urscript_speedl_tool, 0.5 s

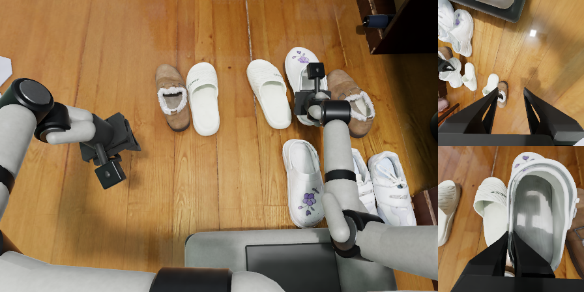R 253 875 524, -16 77 62, 99 12 11, 9. L -195 683 272, 33 94 1, -88 31 -37, 48. Camera 977, 1 92 39, 100 -1 0

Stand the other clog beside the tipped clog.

speedl(in_tool([-0.007, 0.000, 0.002, 0.00, 0.00, 0.00]), a=5) # right
rq_move(255) # right
speedl(in_tool([0.000, 0.000, 0.000, 0.00, 0.00, 0.00]), a=5) # left
rq_move(118) # left
